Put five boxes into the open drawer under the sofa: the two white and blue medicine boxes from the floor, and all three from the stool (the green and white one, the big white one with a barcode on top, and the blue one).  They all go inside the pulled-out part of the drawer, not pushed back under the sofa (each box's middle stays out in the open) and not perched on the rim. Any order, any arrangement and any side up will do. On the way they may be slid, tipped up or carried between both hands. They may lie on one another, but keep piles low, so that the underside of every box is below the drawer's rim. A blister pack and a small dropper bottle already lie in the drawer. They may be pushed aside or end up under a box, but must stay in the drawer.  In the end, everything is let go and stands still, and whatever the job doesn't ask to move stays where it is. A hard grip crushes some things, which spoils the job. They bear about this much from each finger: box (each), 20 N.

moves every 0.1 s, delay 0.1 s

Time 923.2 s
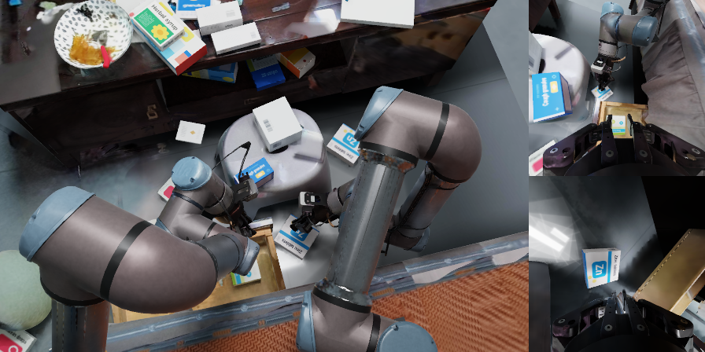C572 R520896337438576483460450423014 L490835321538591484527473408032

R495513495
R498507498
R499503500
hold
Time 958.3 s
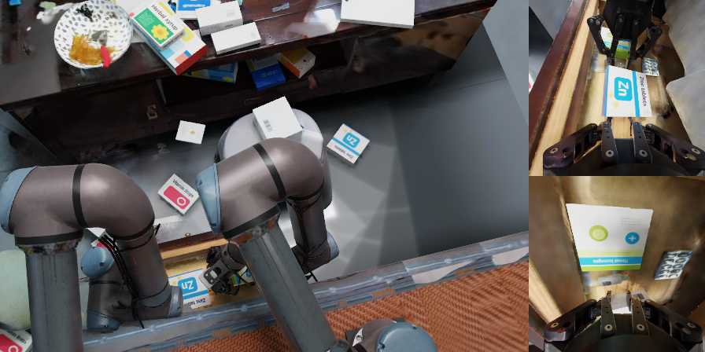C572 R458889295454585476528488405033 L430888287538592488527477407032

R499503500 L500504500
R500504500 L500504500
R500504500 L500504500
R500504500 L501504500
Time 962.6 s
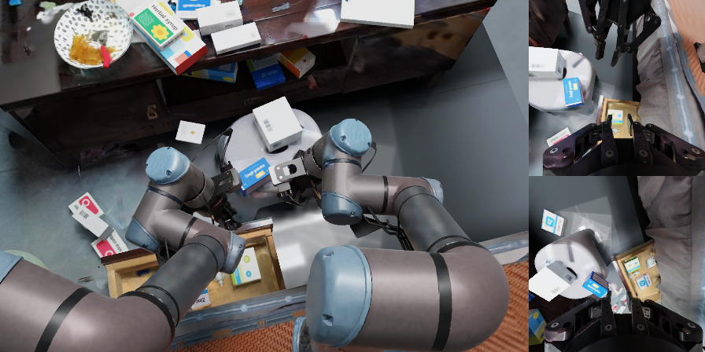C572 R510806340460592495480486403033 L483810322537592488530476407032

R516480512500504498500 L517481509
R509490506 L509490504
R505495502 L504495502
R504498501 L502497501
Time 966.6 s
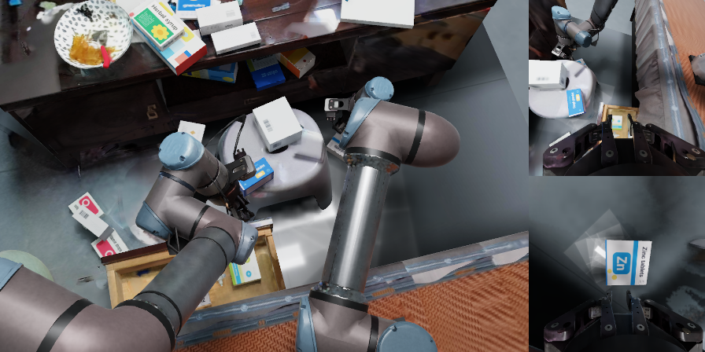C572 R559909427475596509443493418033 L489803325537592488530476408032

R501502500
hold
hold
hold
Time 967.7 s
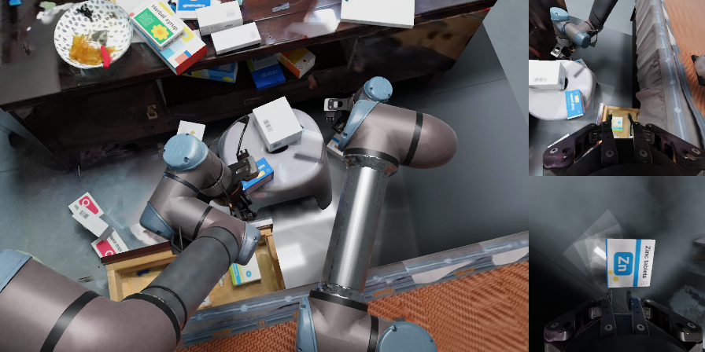C572 R559913428475597508442492419033 L491806326537592488530476408032

R495517502 L512517502
R496514501 L509514501
R496514501 L510514502
R497514500 L510515502
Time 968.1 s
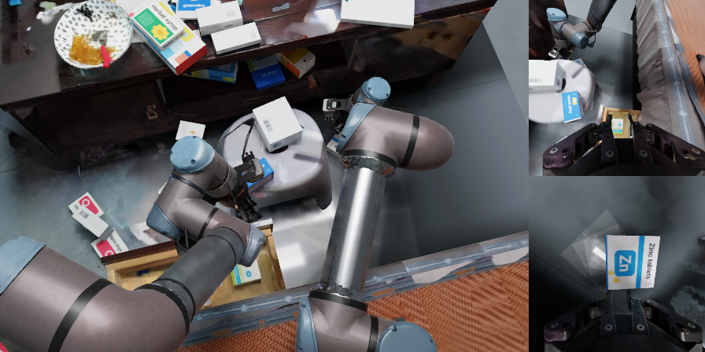C572 R558916429475597507442491419033 L493809326537592488530476408032

R498512500 L511516502
R499510499 L512516502
R504507497499502499500 L513518502
R509505495499504498500 L513519503
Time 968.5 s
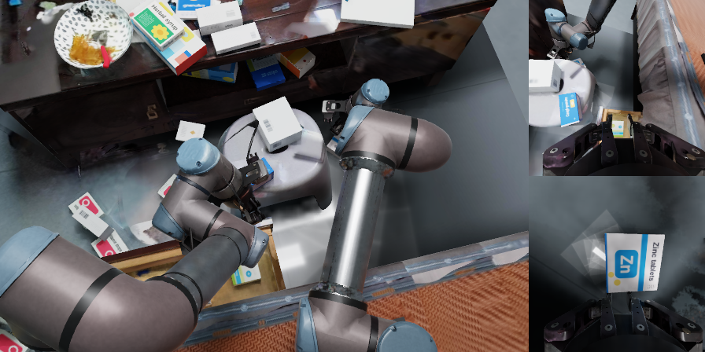C572 R558919429475597507442490419033 L496813326537592488530476408032

R513503494499507497500 L514520503
R517502492498508496500 L514520503
R519501492498509496500 L514520503
R517500493499508496500 L512517502
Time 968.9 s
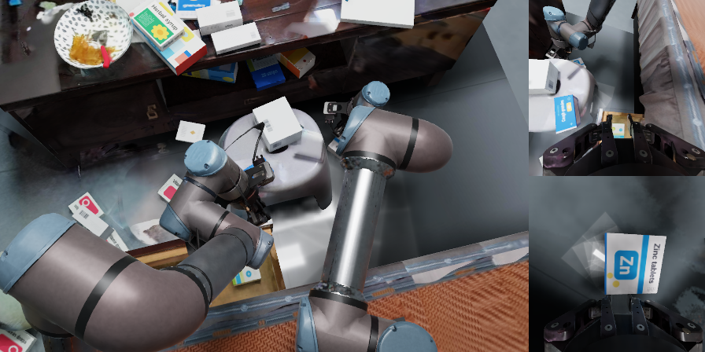C572 R560921427477597507438491422033 L499818327537592488530476408032

R517498494499509496500 L512518502
R517499493499509496500 L513518502
R518498492498510496500 L514519502
R519498492498510496500 L514520503
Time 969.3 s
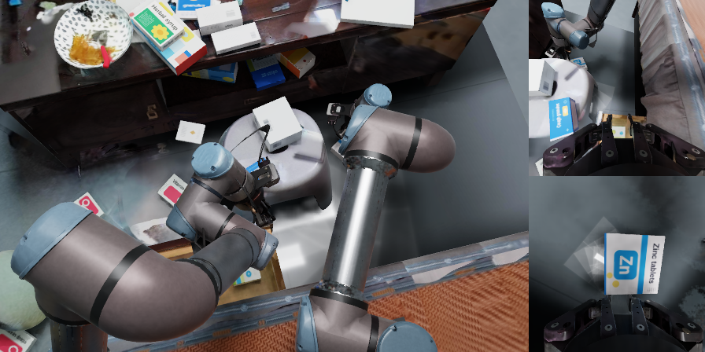C572 R565921425481598507432492427033 L502822327537592488530476408032

R520498492498510496500 L514520503
R515498494499508497500 L511516502
R515499493499508497500 L511516502
R515499492498509497500 L511516502501500501500
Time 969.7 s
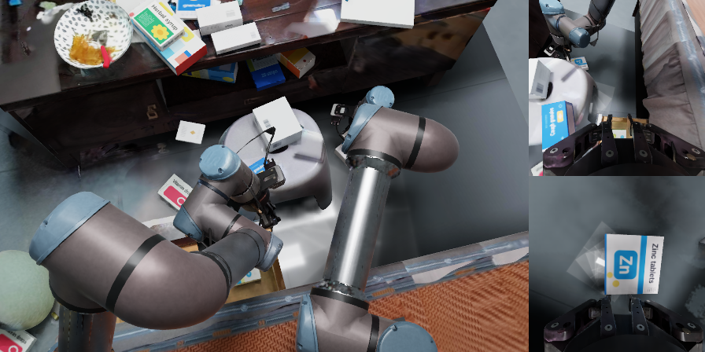C572 R569921423484599507426493433033 L505827328537592488530476408032

R517499490498510496500 L512518502
R518498489498511496500 L513519502
R517498490498511496500 L513518502
R517498490498511496500 L513519502
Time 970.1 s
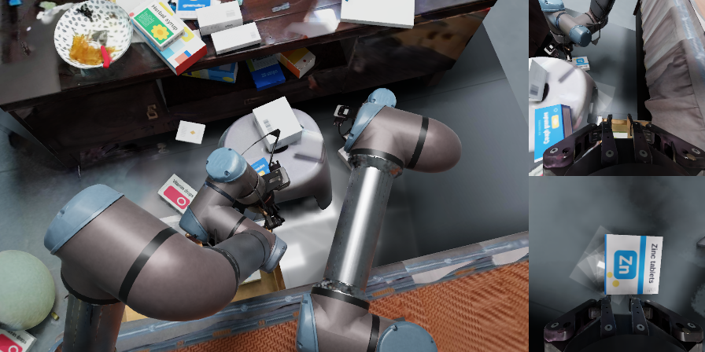C572 R573921420488599506421494439033 L508831328537592489530477407032

R517498489498511496500 L513519503
R517498488497511496500 L514520503
R517499487497511496500 L514520503
R516499488497511497500 L513519502
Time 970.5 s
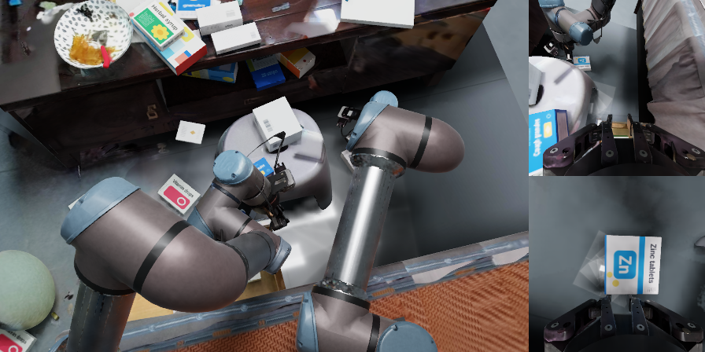C572 R577921417491600505415495447033 L511835329537592489530477407032

R515499488497511497500 L513519502
R515498488497511497500 L513519502
R515498487497511497500 L513520502
R515498486497512497500 L514520502
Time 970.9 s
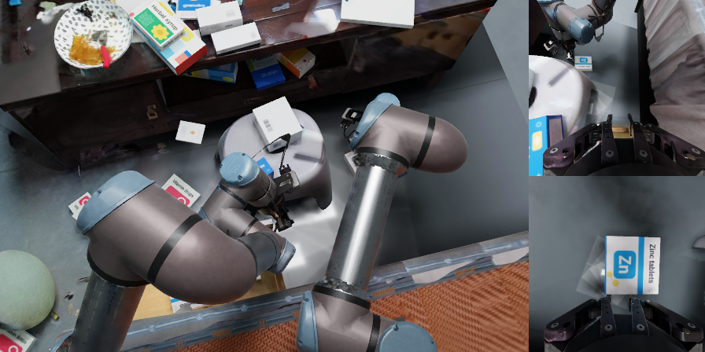C572 R580921414494600503411496455033 L514840329537592489530477407032

R514498487498511497500 L513519502
R513499487497511497500 L513519502
R513499486497511497500 L513519502
R513499486497511497500 L513520503
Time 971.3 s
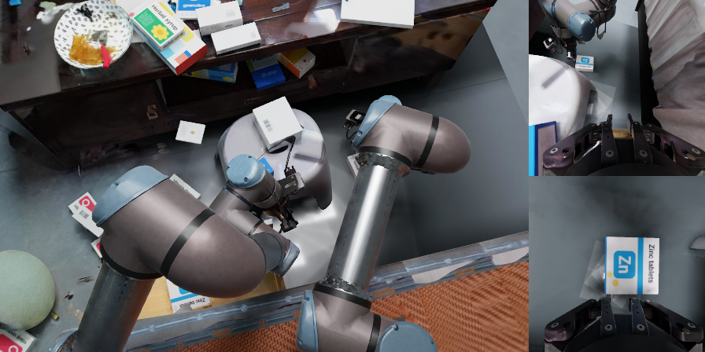C572 R583921411497600501407497464033 L517844330537592489530477407032

R513498485497511497500 L513521503
R512498486497511498500 L512519502
R512498485497511498500 L512519502
R511498485497512498500 L513519502
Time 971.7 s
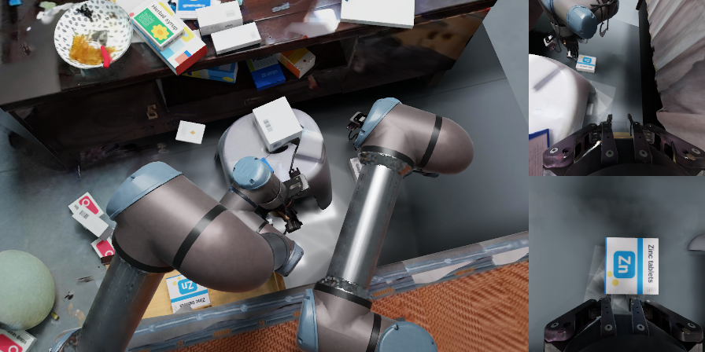C572 R586921407499600498404499473033 L520849331537592489530477407032

R511499483496512498500 L513520502
R512499482496513499500 L513521502
R509499485496510499500 L511517502
R509499485496511499500 L511518502
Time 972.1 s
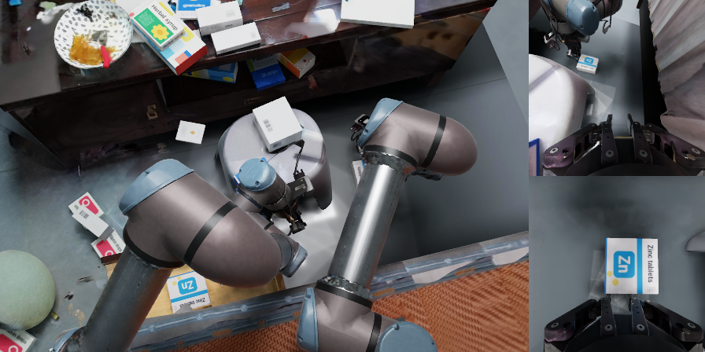C572 R589921403500600495402499483033 L523853331537592489530477407032

R509499484496511499500 L511518502
R509499483496512499500 L512519502
R509499481496512499500 L512520502501499501500
R507498485497510499500 L510517502
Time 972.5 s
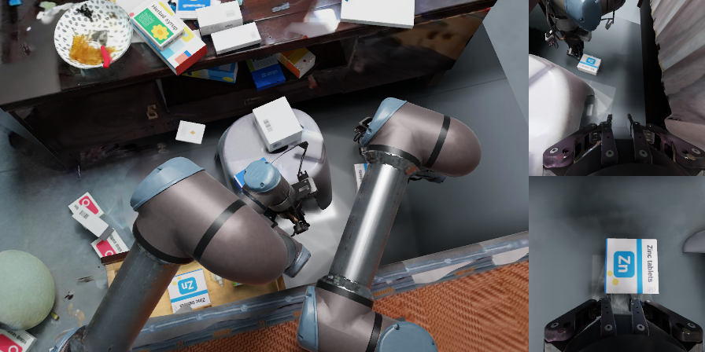C572 R591921399500600492400500492033 L526857332537592489530477407032

R507498484497510500500 L510517502
R506498485497510500500 L509517502
R506499485497510500500 L509517501
R505499485496510500500 L509516501
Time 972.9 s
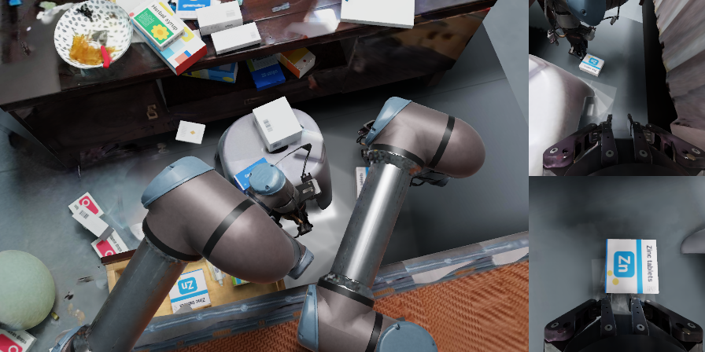C572 R593921395500599489400500501033 L529862332536593490531478407032

R505499486497509500500 L508515501
R504499487497508500500 L508514501
R503499490498506500500 L506511501
R502498491498506500500 L505510501
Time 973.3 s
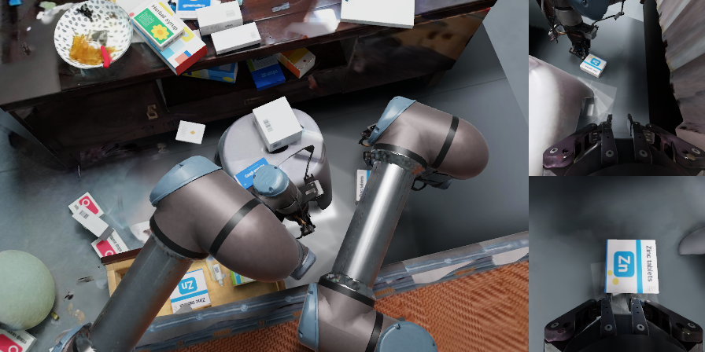C572 R594922391499599486400500508033 L531865332536593490531478407032

R502498492498505500500 L505509501
R502498492498505500500 L505509501
R502499493498505500500 L504509500
R502499493498504500500 L504509500
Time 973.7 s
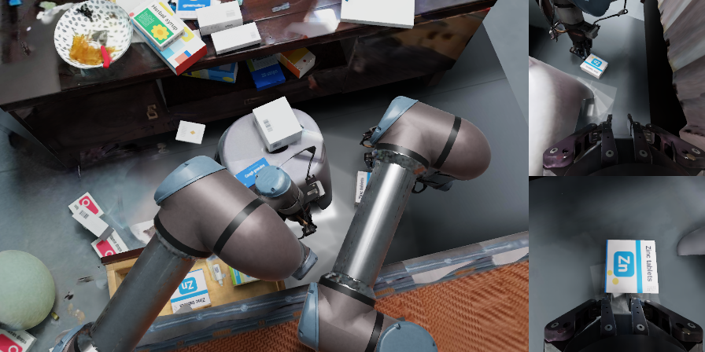C572 R594922389498599485401500513033 L532867333536593490531478407032

R502499494499504500500 L504508500
R501499494499504500500 L504507500
R501498495499503500500 L503507500
R501498496499503500500 L503506500
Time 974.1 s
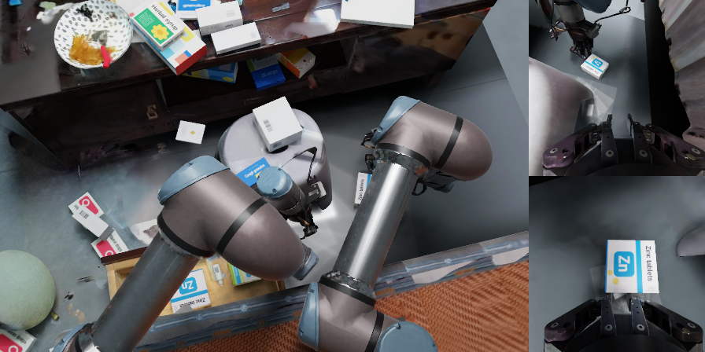C572 R595922387497599484401500516033 L533869333536593490531478407032

R501498497 L502506500
R501498497499502500500 L502505500
R501499497 L502505500
R501499497499502500500 L502505500
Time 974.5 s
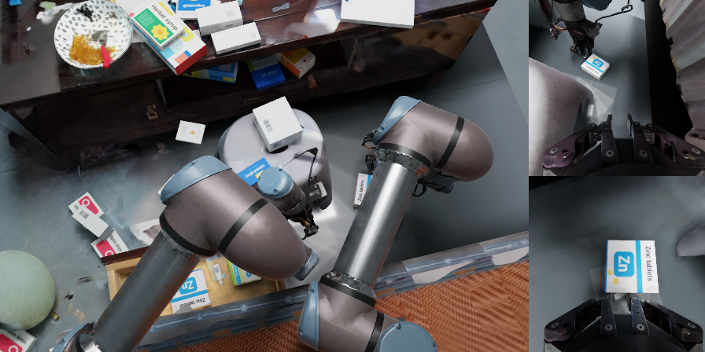C572 R595922386497598483402500518033 L533870333536593490531478407032

R501499497 L502505500
R501499497499503500500 L502505500
R500498497 L502504500
R500498497 L502504500
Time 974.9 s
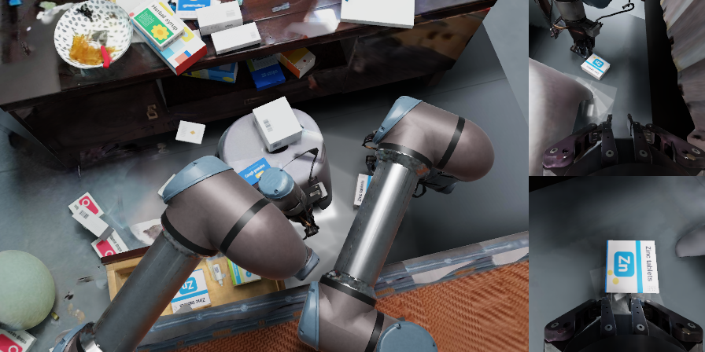C572 R595922386497598482402500520033 L534871333536593490531478407032

R500498497499502500500 L502504500
R501498497 L502504500
R501499497499502500500 L502504500
R501499498 L502503500
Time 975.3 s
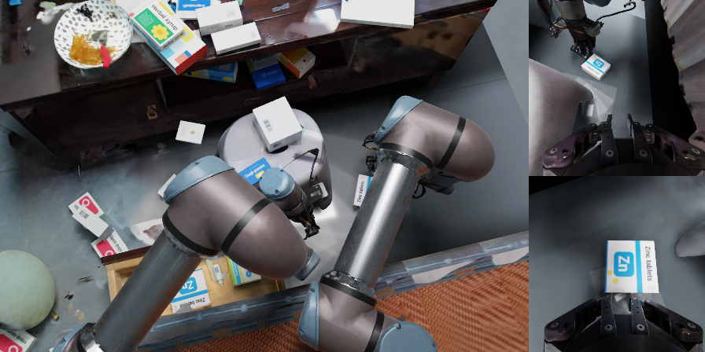C572 R595922385496598482402501522033 L534872333536593490531478407032

L501503500
L501502500
hold
hold
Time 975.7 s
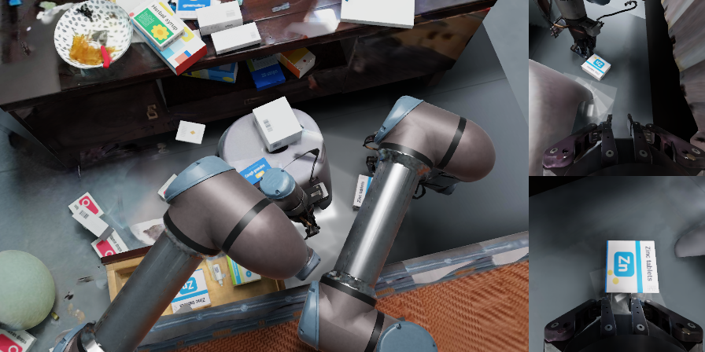C572 R595921384496598481403501523033 L534873333536593490531478407032

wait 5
R500500494499504500500
R500500488498507500500
R501500482497511501500
R501500480497512501500
R500501478496513501500 L500501500
R499501477496513501500 L501502500
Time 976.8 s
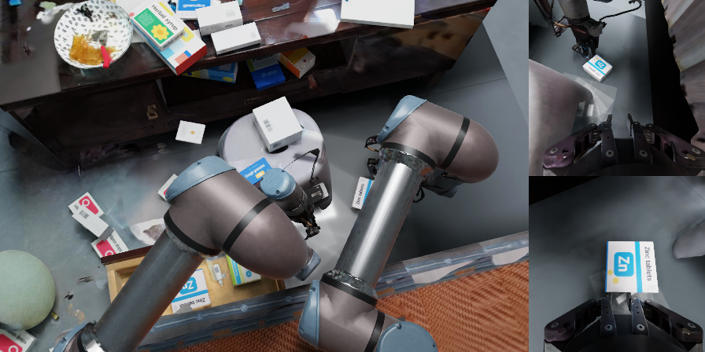C572 R595921381494598479405501530033 L535873333536593490531478407032

R499501477495514501500 L501503500
R499501478496513502500 L501504500
R498500478496513502500 L503509501
R497500478496513502500 L505513501
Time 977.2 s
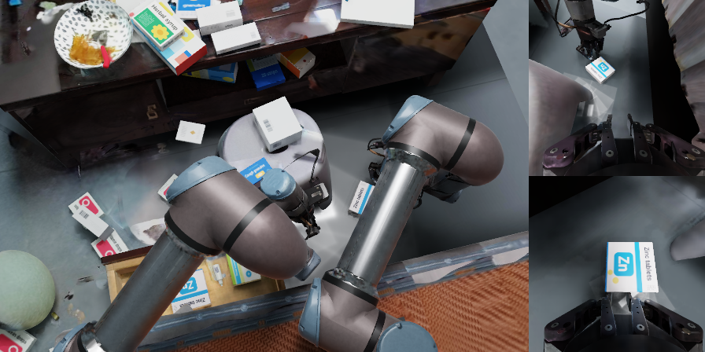C572 R595921375491597477409501541033 L535873333536593490531478407032

R496500477496514502500 L507518502
R496501478496513502500 L507519502
R495501477496514502500 L508521502
R494501477495514502500 L508522502
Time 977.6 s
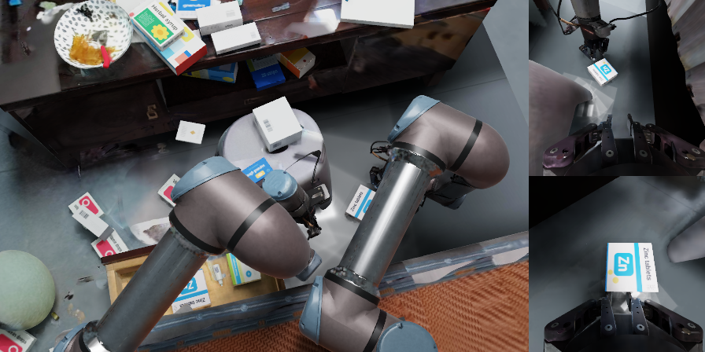C572 R594922370487596475414501550033 L536877334536593490531478407032

R494501477495514502500 L508522502
R494500479496513502500 L507521502
R493500479496513503500 L506521502
R492500479496514503500 L506522502
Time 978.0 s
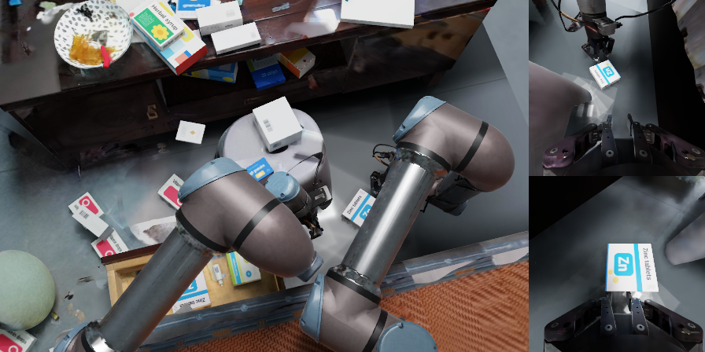C572 R593922364482595473420502560033 L538882334536593490531478407032

R491500478496514503500 L506523502
R491501479496513503500 L505522501
R490501479496514503500 L505522501
R489501480496514503500 L504523501
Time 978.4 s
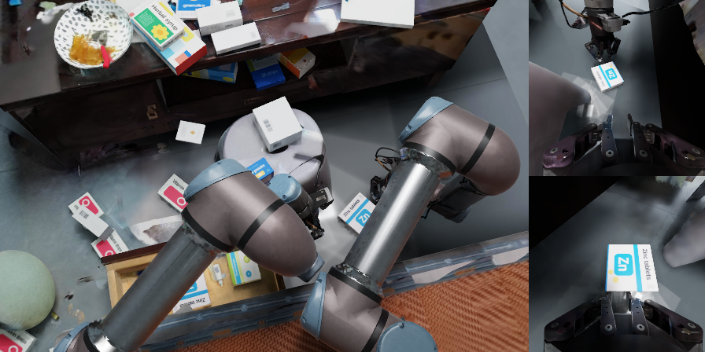C572 R591922359477593472427502568033 L539887334536593490531478407032

R489501479496514503500 L503523501
R489501481496513503500 L503522500
R488501481496513503500 L502522500
R487501480496514503500 L502523500
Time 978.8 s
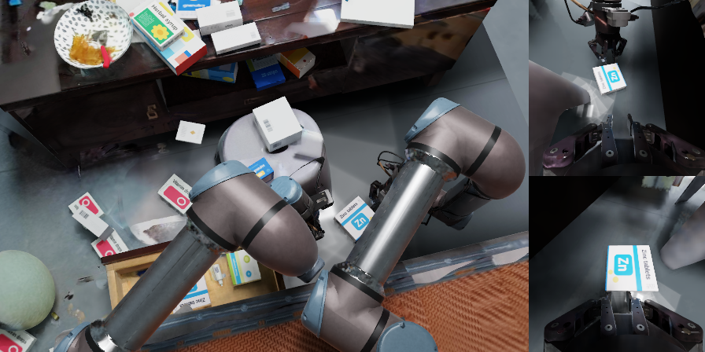C572 R588922355471592472435503576033 L540893335536593490531478407032

R486501480496514503500 L502524500
R486502481497513503500 L501522500
R486502481497513503500 L501522500
R486502483497513504500 L500521500
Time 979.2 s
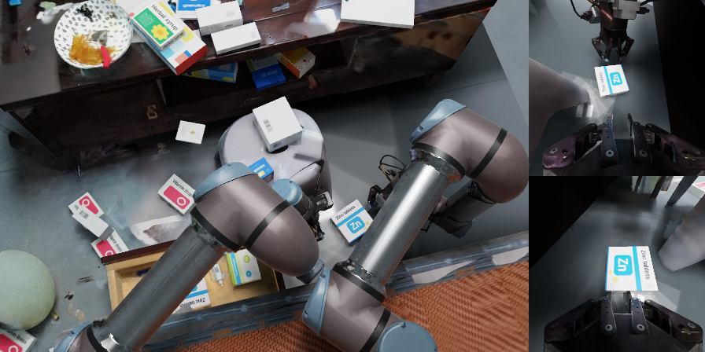C572 R586922350466590473444504583033 L540898335536593490531478407032

R486502484497512504500 L500520500
R486502485497511504500 L500519500
R487502486498510503500 L500518500
R490501489498508502500 L500513500
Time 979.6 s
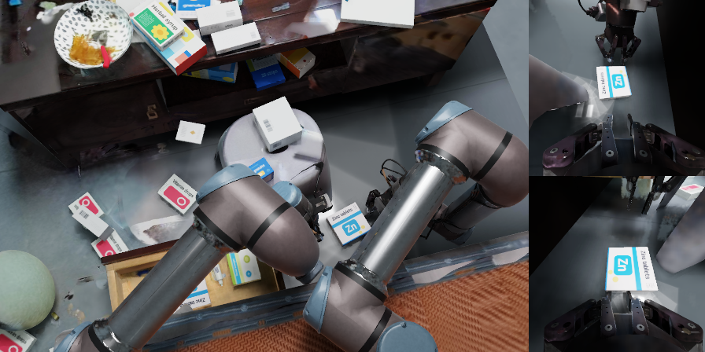C572 R582922347461588474453504588033 L540903335536593490531478407032

R490501490498507502500 L500512500
R491501491499507502500 L500511500
R491502492499506502500 L500511500
R491502492499506502500 L500511500
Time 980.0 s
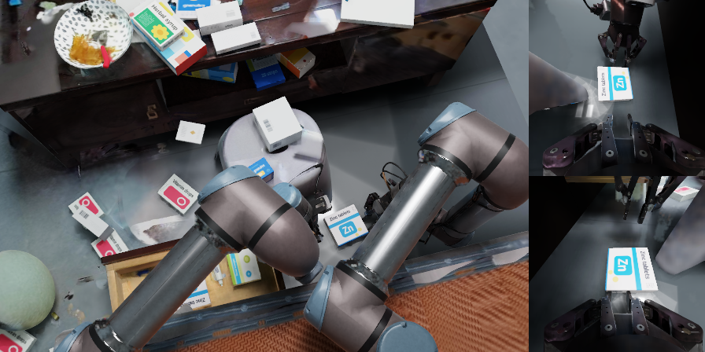C572 R580922344458587476458505591033 L540906335536593490531478407032

R491502492499506502500 L500510500
R492502493499505502500 L500510500
R493501493499505502500 L500509500
R493501494499504502500 L500508500
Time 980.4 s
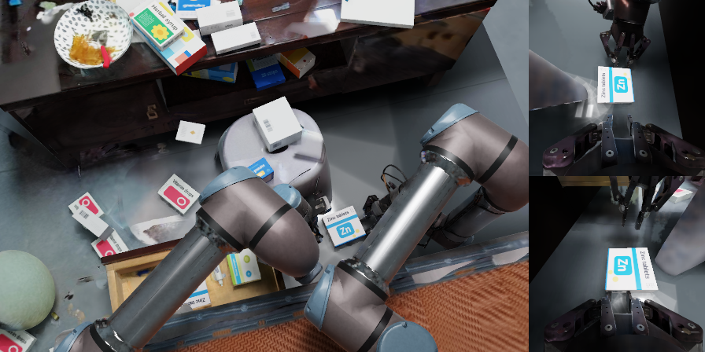C572 R578922343455587477463505593033 L540908335536593490531478407032

R494501495499504501500 L500507500
R494501495499504501500 L500507500
R494502495499504501500 L500506500
R495502496499503501500 L500506500
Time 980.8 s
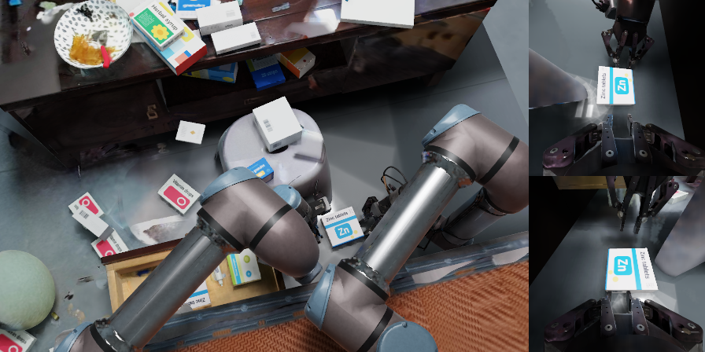C572 R577922342454586478466505594033 L540910335536593490531478407032

R496502496 L500504500
R497501497 L500504500
R498501498 L500504500
R498501498 L500504500
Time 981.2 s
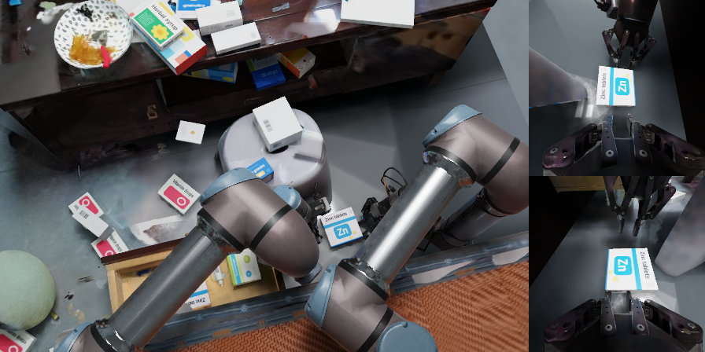C572 R576922341453586479467506594033 L540911335536593490531478407032

R499501499 L500504500
R499501499 L500505500
L500505500
L500505500
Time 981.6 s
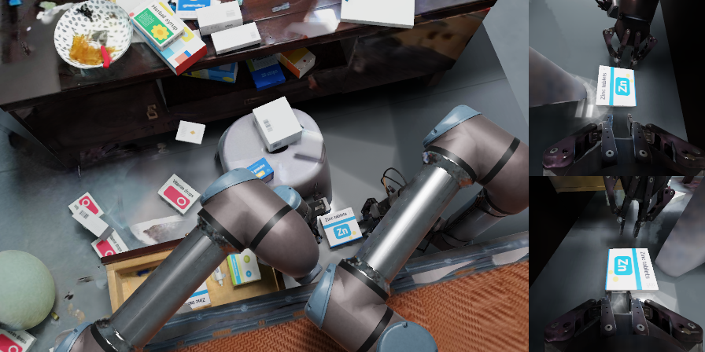C572 R576922341453585479468506594033 L540912335536593490531478407032

L500505500
L500504500
L500503500
hold
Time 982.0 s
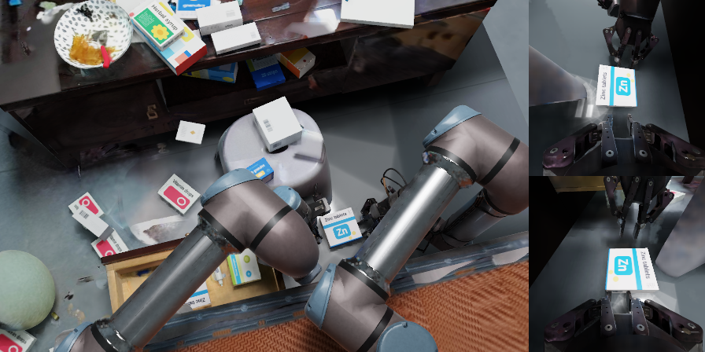C572 R576922341452585479468506594033 L540913335536593490531478407032

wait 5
R499500507503500501500 L501505501
R498500512505500502500 L501510502
R497500517507500502500 L501514503
R497500518508500503500 L501517503501499500500
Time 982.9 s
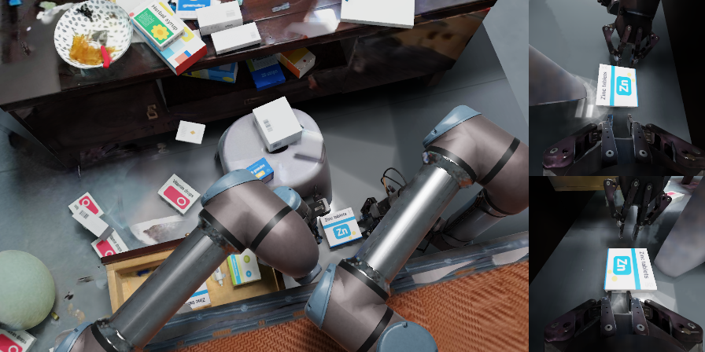C572 R576922342452585480468504595033 L541914335536593490531478407032

R496500518508500503500 L500517503
R496501517508500503500 L500516503
R497501513506500502500 L501512502
R498501508504500501500 L501511502
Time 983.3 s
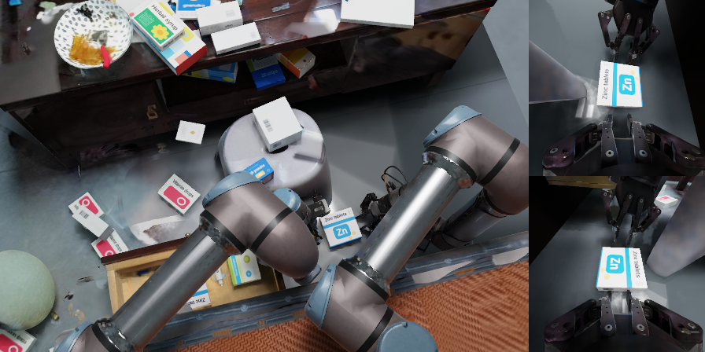C572 R575922346450586486468497595033 L541918336536593491532479407032

R498500504 L500511501
R498500502 L500509500
R496500500 L500507500
R494500498 L500504500
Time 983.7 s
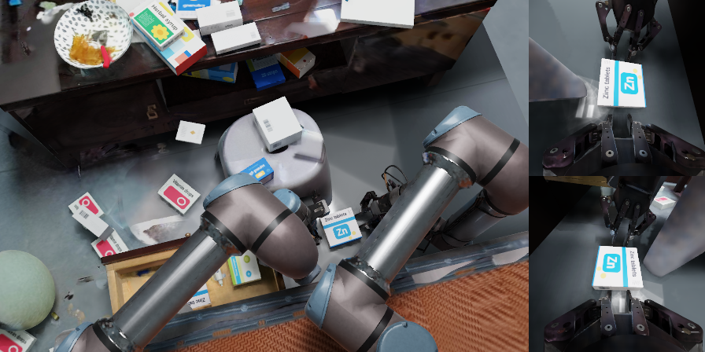C572 R575922348450586488468494595033 L541921336536593492532479407032

R492500497 L500502500
R492501496
R492501496 L500501500
R492501496
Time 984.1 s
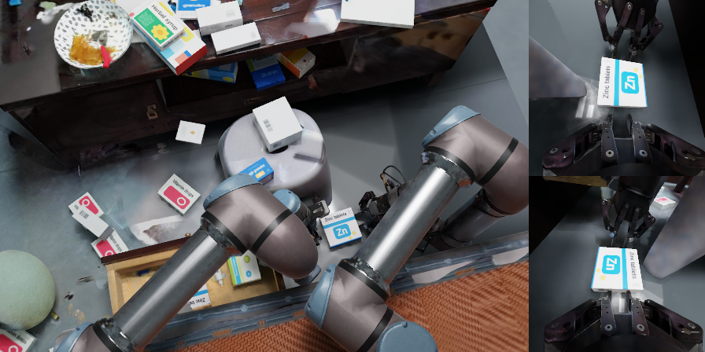C572 R574922348450586488468494594033 L541922336536593492532479407032

R493500497
R493500497
R494500497
R494500497
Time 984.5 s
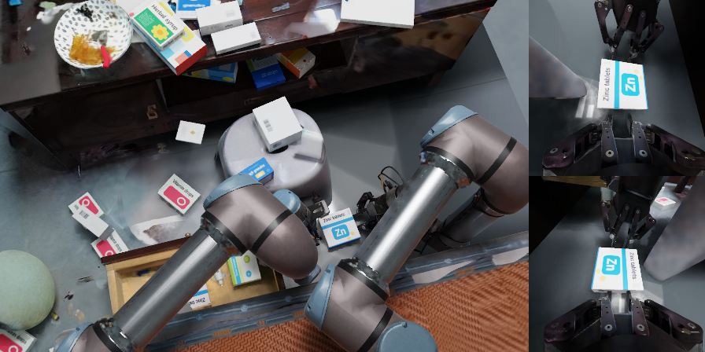C572 R572922347450586488468494594033 L541922336536593492532479408032

R495500497
R495500497
R495500498
R495500498
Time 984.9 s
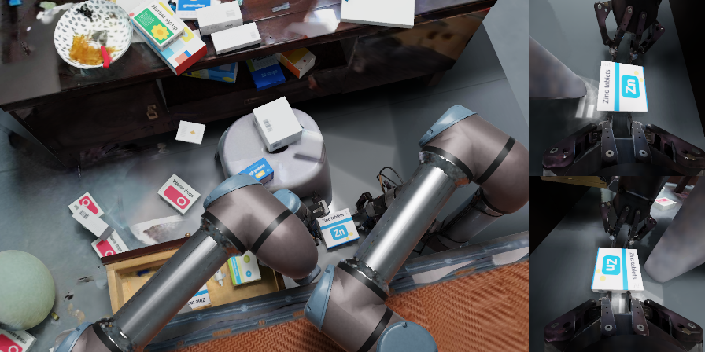C572 R571922347450586488468494594033 L541922336536593492532479408032

R495500498 L501500500
R495500498 L502500501
R495501497 L503500501
R495501497 L504500501
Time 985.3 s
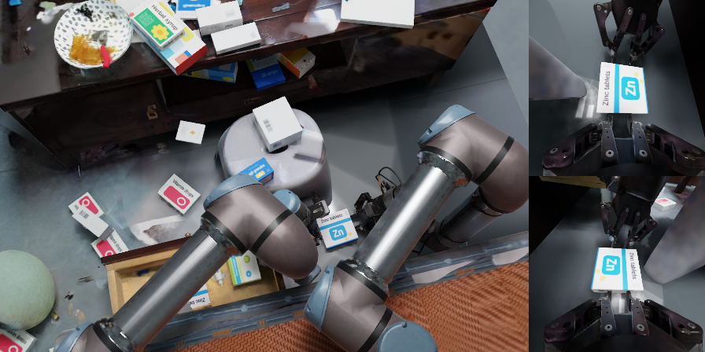C572 R570922347450586488468494594033 L541922336536593492532479407032

R495501497 L503501501
R496500498 L503501501
R496500498
R497500498
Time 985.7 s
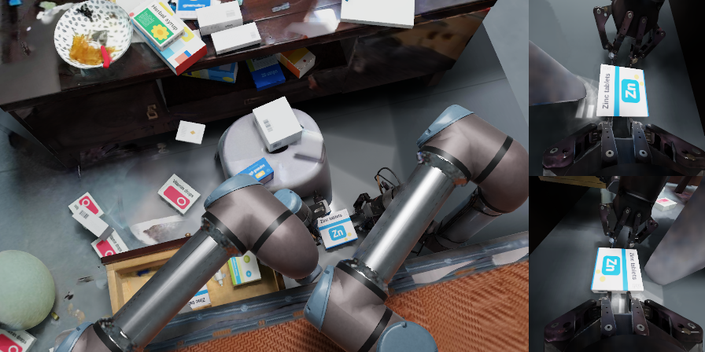C572 R570922346450586488468494594033 L542922336536593492532479407032

R498500498
R498500498
R498500498
R498500499
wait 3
R499496499 L500495500
R499493499 L500492500
R498485499 L499484500
R498478500 L499476500
